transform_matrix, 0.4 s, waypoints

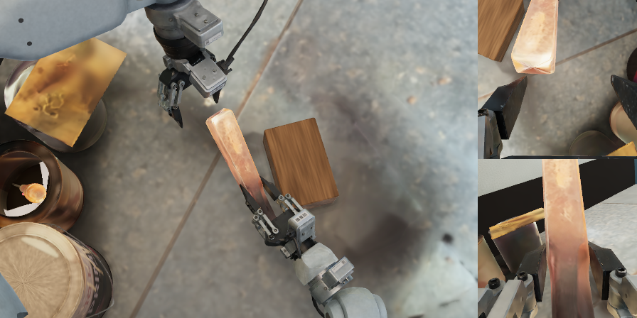R 360 52 253, 58 81 -8, 79 -58 -20, 36. L 426 170 373, -33 -23 -91, -84 51 18, 75. Camera 136 3 1329, 24 8 -97, 31 -95 0
right matrix: 0.210 0.789 0.577 0.360 -0.052 -0.580 0.813 0.052 0.976 -0.201 -0.080 0.253; gripper: 0.036
left matrix: -0.423 -0.843 -0.333 0.426 -0.830 0.508 -0.230 0.170 0.363 0.179 -0.914 0.373; gripper: 0.075

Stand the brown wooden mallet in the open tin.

right matrix: 0.188 0.814 0.550 0.357 -0.066 -0.548 0.834 0.064 0.980 -0.193 -0.050 0.258; gripper: 0.000
left matrix: -0.436 -0.829 -0.351 0.432 -0.823 0.525 -0.217 0.160 0.364 0.194 -0.911 0.377; gripper: 0.076
